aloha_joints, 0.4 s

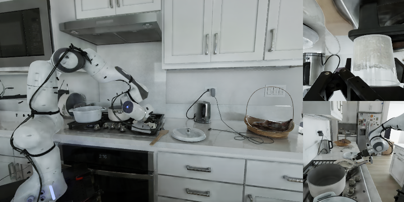R joints -24 7 27 -129 119 157 -140, 647 71 85, 75 43 -50, -50 87 0, 64. Camera 79 -820 398, 52 84 -14, 85 -53 -1
[-0.410, 0.126, 0.474, -2.252, 2.085, 2.735, -2.447, 0.74]

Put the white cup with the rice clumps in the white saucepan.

[-0.407, 0.119, 0.471, -2.254, 2.080, 2.736, -2.437, 0.25]
